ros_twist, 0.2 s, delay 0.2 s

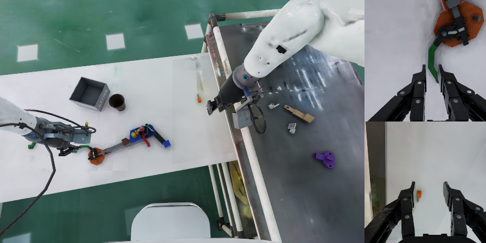R 391 -163 182, 2 10 -99, -31 95 9, 41. L 286 392 51, 1 2 -100, -100 -2 -1, 17. Camera 138 0 809, 32 -6 -95, -2 -100 5

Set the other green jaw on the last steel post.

right_twist: {linear: {x: 0.000, y: 0.000, z: 0.000}, angular: {x: 0.00, y: 0.00, z: 0.00}}
right_gripper: {position: 0.042}
left_twist: {linear: {x: 0.073, y: 0.220, z: -0.009}, angular: {x: 0.09, y: -0.33, z: 1.37}}
left_gripper: {position: 0.046}
